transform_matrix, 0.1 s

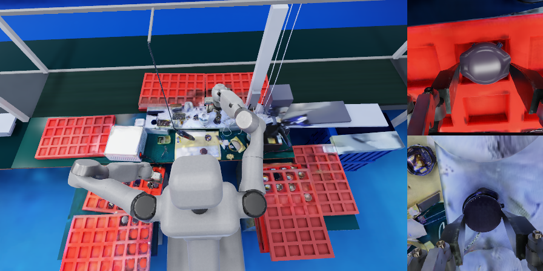R 656 -127 253, 1 1 -100, 100 1 1, 43. L 262 332 54, 1 -1 -100, -98 22 -1, 53. Camera -148 -28 1544, 46 0 -89, -3 -100 -2
right matrix: -0.012 1.000 0.007 0.656 1.000 0.012 0.007 -0.127 0.006 0.007 -1.000 0.253; gripper: 0.043
left matrix: -0.220 -0.976 0.005 0.262 -0.976 0.220 -0.010 0.332 0.008 -0.007 -1.000 0.054; gripper: 0.053

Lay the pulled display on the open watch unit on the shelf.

right matrix: -0.005 1.000 0.007 0.655 1.000 0.005 0.009 -0.127 0.009 0.007 -1.000 0.246; gripper: 0.029
left matrix: -0.217 -0.976 0.006 0.263 -0.976 0.217 -0.009 0.333 0.008 -0.008 -1.000 0.049; gripper: 0.029
